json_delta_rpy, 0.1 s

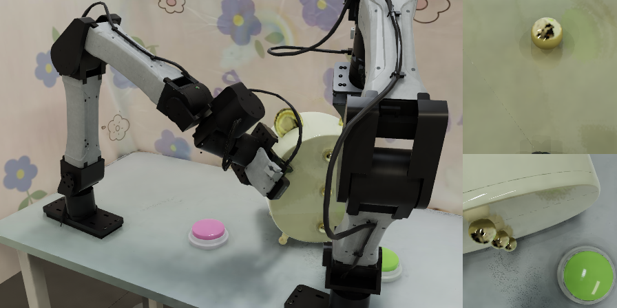R 151 -253 311, 48 17 -86, 35 -94 0, 52. L 132 -130 192, 72 -48 -50, -31 43 -85, 0. Camera -587 -455 549, 78 49 -39, 53 -85 0

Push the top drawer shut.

{"right": {"grip": 0.47}}
